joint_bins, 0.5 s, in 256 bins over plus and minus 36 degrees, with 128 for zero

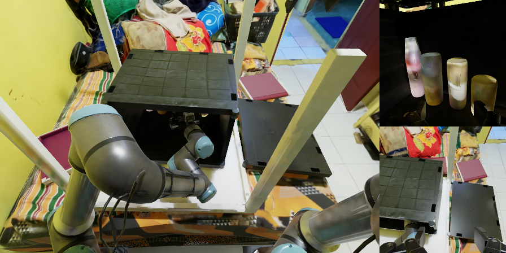R joints -48 -89 -25 -136 72 -142, 389 -240 751, 45 -1 -89, 2 -100 2, 73. L joints 34 -58 115 -176 -24 -235, 637 34 150, 87 35 -36, 34 -94 -8, 72. Camera -27 -7 907, 62 -1 -79, -1 -100 1

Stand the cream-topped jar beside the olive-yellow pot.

128 128 128 128 128 128 211 126 124 132 133 129 123 209
